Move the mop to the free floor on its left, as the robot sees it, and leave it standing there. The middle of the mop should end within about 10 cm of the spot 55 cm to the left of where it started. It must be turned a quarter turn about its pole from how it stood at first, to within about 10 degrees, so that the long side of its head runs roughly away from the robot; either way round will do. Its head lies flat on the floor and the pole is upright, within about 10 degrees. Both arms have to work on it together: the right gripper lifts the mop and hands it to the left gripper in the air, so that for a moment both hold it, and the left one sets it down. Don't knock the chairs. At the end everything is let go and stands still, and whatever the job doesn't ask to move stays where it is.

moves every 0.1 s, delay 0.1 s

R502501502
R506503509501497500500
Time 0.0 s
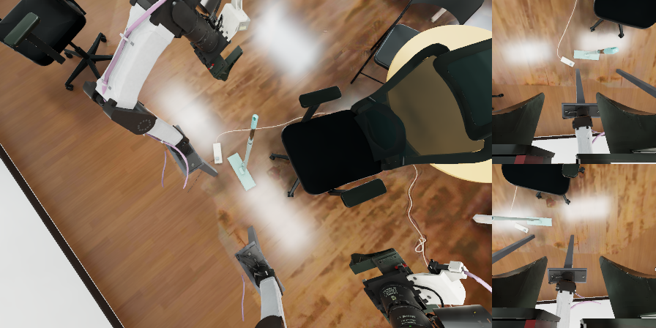C580 R578627198538589527558500418087 L480630346537589528555503417087

R513507520503494500500
R521513533504489500500
R524519547506485501500
R524525559508481501500
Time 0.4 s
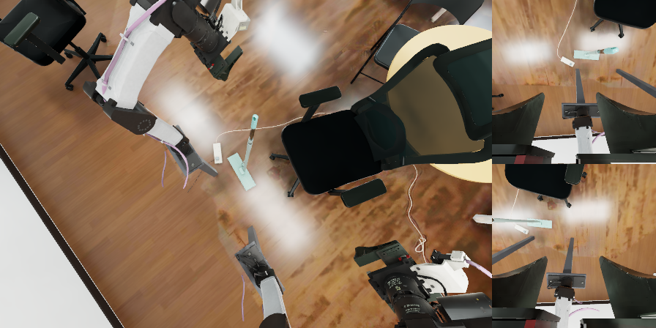C580 R585631205537587532564501423087 L480630346537589528555503417087

R523530570510478502500
R519535579511474502500
R514542587511472503500
R505548593512469503500
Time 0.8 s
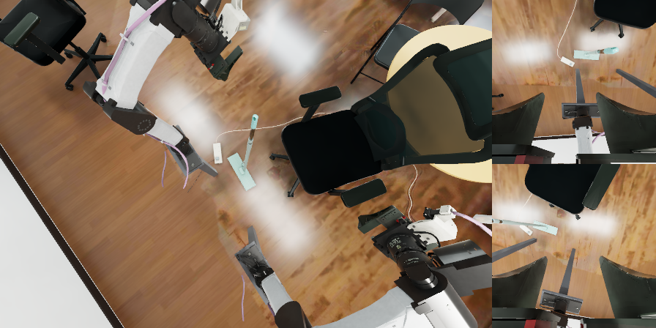C580 R596643229529583548580507441087 L480630346537589528555503417087

R495554597513467504500
R484560598514466504500
R472564597514465504500
R459569593514464505500
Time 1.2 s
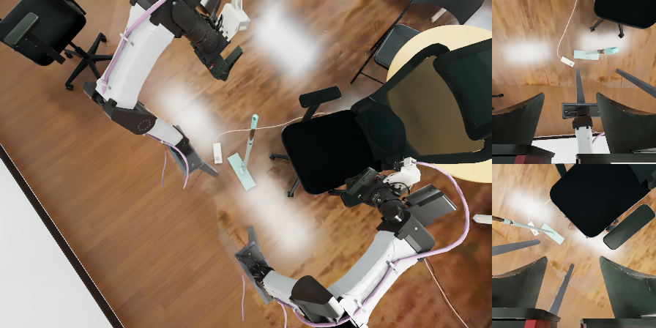C580 R597660258512576564594512468087 L480630346537589528555503417087

R448571588514463505500
R437573579515463506500
R428574569515464506500
R420573558514464507500
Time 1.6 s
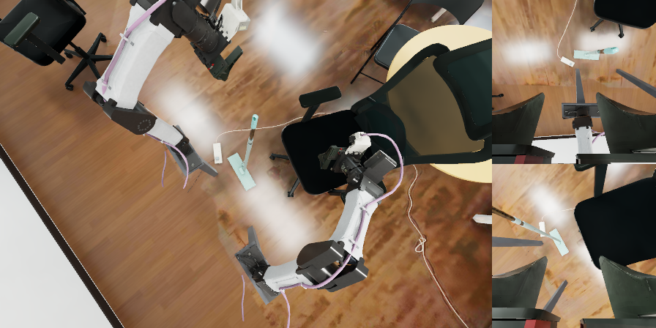C580 R584685288486565575599514507087 L480630346537589528555503417087

R416571546514465507500
R414568534514467507500
R414564522513469507500
R417559511511471507500
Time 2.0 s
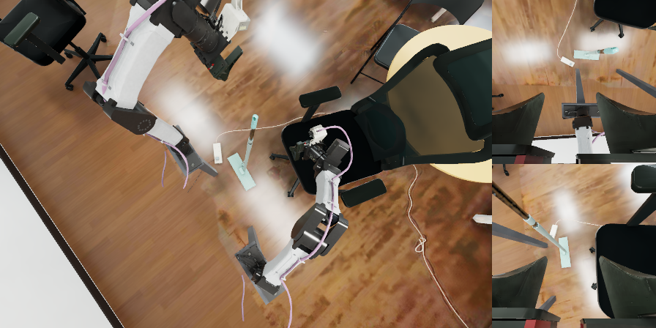C580 R560710304458552574590513542087 L480630346537589528555503417087

R422553503510473507500
R430546496510475507500
R439538492509478506500
R449531489507482506500
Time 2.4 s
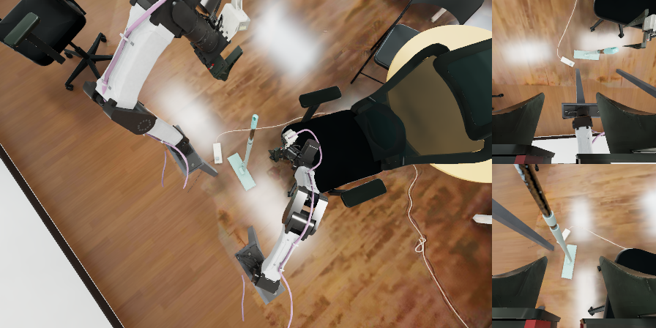C580 R537728307437542566575510565087 L480630346537589528555503417087

R460522490506485505500
R472514492504489505500
R483507494502493504500
R489503496501496503500
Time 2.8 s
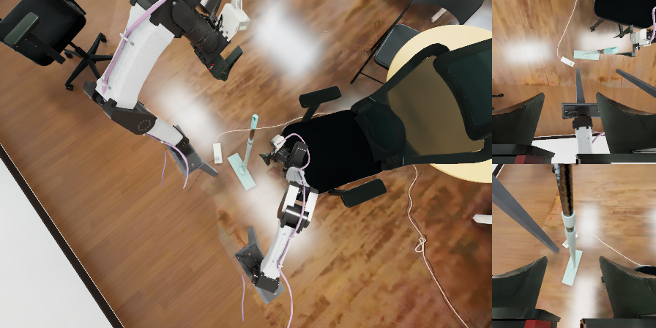C580 R527735305428537559566509574087 L480630346537589528555503417087

R492501497501497502500
R492502497501497502500
R492502497501497502500
R492501497501497502500
